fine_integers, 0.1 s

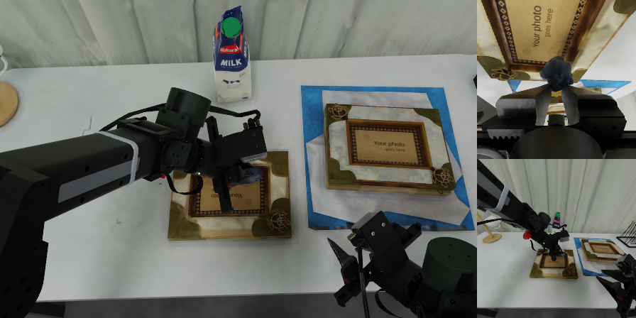R 318 -160 80, 66 54 -52, -64 77 1, 42. L 437 0 71, 17 -63 -76, 98 20 6, 13. Camera 152 -5 702, 44 3 -90, 3 -100 -2
31819,-16018,7959,-7221,20250,4121,4160,43724,5,7121,16026,19326,-5276,1292

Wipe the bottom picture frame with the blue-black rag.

31836,-16000,7964,-7222,20245,4122,4209,45752,-2606,7331,15885,19289,-5325,0
